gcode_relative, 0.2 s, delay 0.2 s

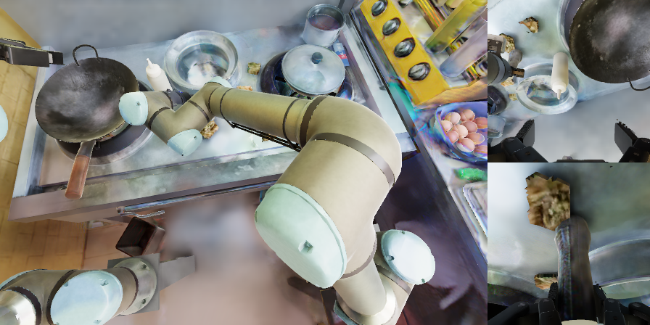R 570 95 119, 56 -43 -71, 61 80 0, 41. L 498 380 427, 60 -30 -74, 45 89 0, 88. Camera 74 12 774, 35 -5 -94, -13 -99 0

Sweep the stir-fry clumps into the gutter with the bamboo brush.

T1 G91 G1 X-10.1 Y-0.7 Z-0.1 A0.0 B0.0 C0.0 S0.9
